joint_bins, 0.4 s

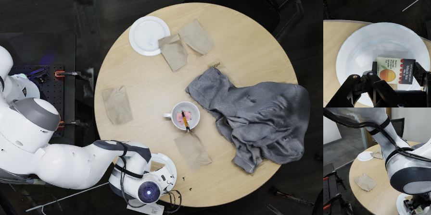R joints -44 46 8 -107 -13 151 -99, 498 -357 39, -3 0 -100, -95 31 3, 62. Camera 552 -211 1381, 0 12 -99, 100 -4 0

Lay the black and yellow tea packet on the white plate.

128 129 128 128 128 129 128 129
